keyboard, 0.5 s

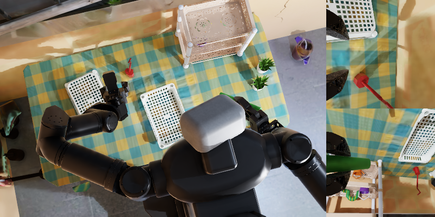R 294 1604 274, -50 55 67, -26 -83 49, 30. L -210 1702 362, -17 82 54, 96 2 26, 61. Camera 1798, 0 99 15, 100 0 0

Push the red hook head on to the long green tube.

R> x30 L> d56 r1 w40 i5 q4 j1
